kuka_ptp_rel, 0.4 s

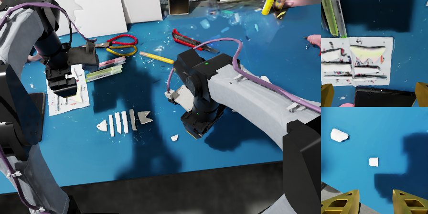R joints 30 99 68 -60 0 -19, 257 -86 76, -2 -1 -100, 74 -67 -1, 30. L joints 7 117 100 -74 -1 80, 383 281 113, -1 1 -100, -96 -29 1, 82. Camera 0 -5 719, 44 4 -90, 2 -100 -3

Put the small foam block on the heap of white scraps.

R: PTP_REL {A1 0.13, A2 0.64, A3 -1.62, A4 2.30, A5 0.06, A6 -0.08}
R: GRIP(31.3)
L: GRIP(81.8)
